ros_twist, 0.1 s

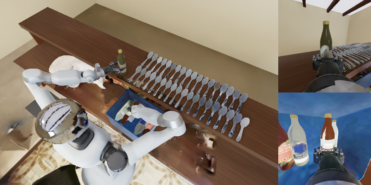R 409 -10 112, 22 40 -89, 8 90 42, 69. L 626 197 434, 89 -43 -17, -43 -90 0, 73. Camera -18 -346 1373, 44 26 -86, 51 -86 0

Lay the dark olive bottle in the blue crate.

right_twist: {linear: {x: -0.002, y: 0.046, z: -0.132}, angular: {x: 0.00, y: 0.00, z: 0.00}}
right_gripper: {position: 0.029}
left_twist: {linear: {x: 0.000, y: 0.000, z: 0.000}, angular: {x: 0.00, y: 0.02, z: 0.05}}
left_gripper: {position: 0.031}
